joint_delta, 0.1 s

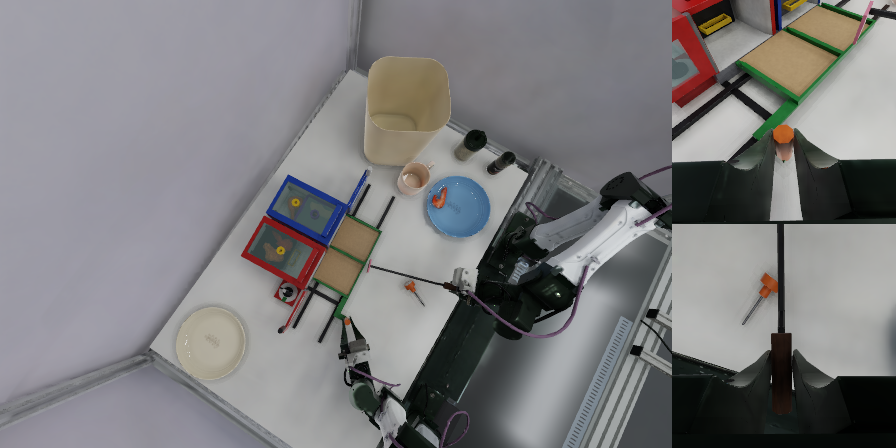R joints 80 70 47 -40 38 53, 128 -63 119, 68 24 -69, 31 -95 -3, 18. L joints -6 102 11 81 38 6, 319 172 63, 71 -68 -14, -69 -72 0, 16. Camera 405 95 986, 10 -15 -98, -84 -54 0

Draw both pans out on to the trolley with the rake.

R447568544473549556482 L500498501484498503493
